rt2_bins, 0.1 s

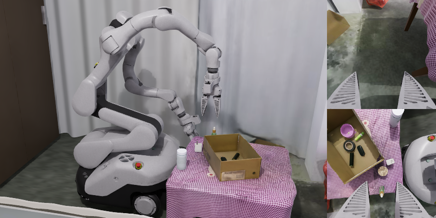R 527 -94 214, 0 0 -100, -98 18 0, 73. L 433 230 -143, 50 1 -86, -2 -100 -2, 119. Base. Camera 682 -1845 878, -22 91 -34, 97 24 0

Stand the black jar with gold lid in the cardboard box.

0 133 128 103 128 125 128 98 128 128 128 128 128 128 3 128 128 128
